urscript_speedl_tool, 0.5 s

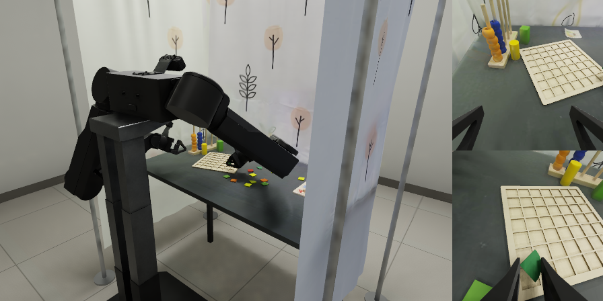R 16 541 1320, -64 53 55, 56 -18 81, 23. L -232 476 1358, 57 45 68, 77 0 -64, 99. Camera 589, 0 34 94, 100 0 0

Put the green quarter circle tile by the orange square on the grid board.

speedl(in_tool([0.023, 0.107, 0.074, -0.40, 0.01, 0.31]), a=5) # right
rq_move(213) # right
speedl(in_tool([0.000, 0.000, 0.000, 0.00, 0.00, 0.00]), a=5) # left
rq_move(3) # left
